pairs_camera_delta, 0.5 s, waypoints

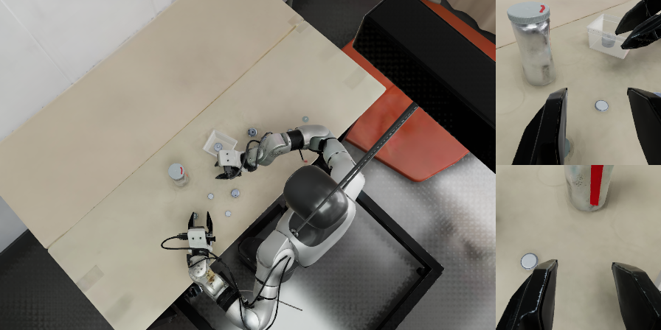R -94 19 1363, -80 27 54, -11 -94 32, 36. L -141 151 1291, -4 -86 51, 100 -6 -1, 39. Camera 1392, 0 -28 -96

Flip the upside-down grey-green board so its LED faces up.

R: position x=-34 y=+71 z=+5 rotation rx=-0.7 ry=-10.0 rz=-12.6 grip=+1 | L: position x=-21 y=+21 z=-15 rotation rx=-8.4 ry=-1.5 rz=-4.7 grip=+1
